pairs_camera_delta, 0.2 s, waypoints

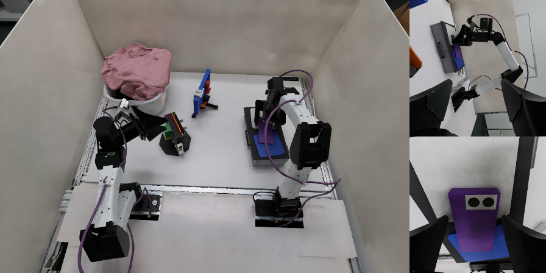R 292 -61 1050, 1 24 97, 99 11 -3, 86. L -155 -46 801, 78 -52 35, 21 -31 -93, 82. Camera 988, 2 -48 -87

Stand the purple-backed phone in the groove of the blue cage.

R: position x=+0 y=+0 z=+0 rotation rx=+0.0 ry=+0.0 rz=-0.2 grip=-34 | L: position x=+0 y=+1 z=+1 rotation rx=+0.0 ry=-0.2 rz=-0.2 grip=+1
